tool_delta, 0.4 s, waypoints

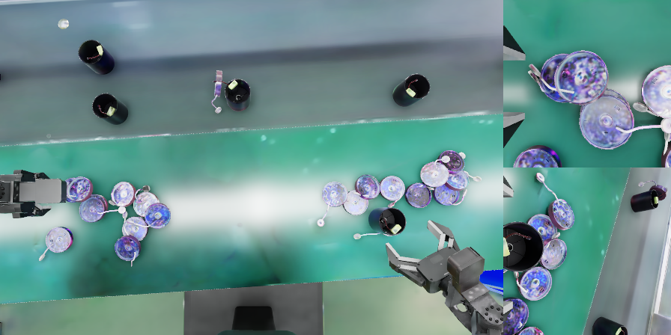R 328 750 -65, -34 67 66, 89 0 46, 94. L -484 808 18, 0 100 1, 4 1 -100, 54. Camera 866, 0 99 10, 100 0 0

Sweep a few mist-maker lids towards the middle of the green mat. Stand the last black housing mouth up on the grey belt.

R491496553501500500501 L500493538499499501490
